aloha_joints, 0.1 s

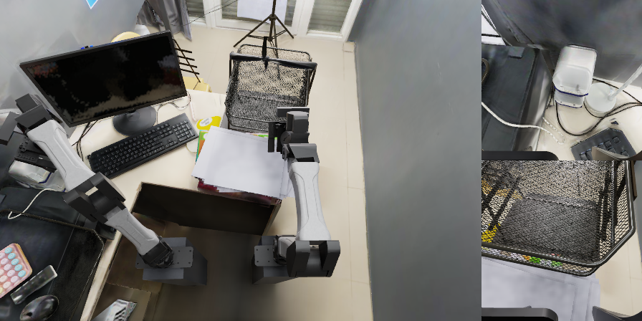R joints -1 72 72 -42 -1 -1, 334 -213 217, 73 0 -68, 0 -100 0, 74. L joints 41 113 124 -77 -33 -43, 275 535 231, -9 64 -76, 100 4 -9, 73. Camera -121 -48 984, 46 -2 -89, -2 -100 1
[0.710, 1.975, 2.170, -1.337, -0.576, -0.742, 0.99, -0.013, 1.263, 1.252, -0.738, -0.009, -0.009, 1.00]

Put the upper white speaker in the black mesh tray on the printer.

[0.783, 2.049, 2.183, -1.365, -0.318, -0.615, 1.00, -0.013, 1.263, 1.252, -0.738, -0.009, -0.009, 1.00]
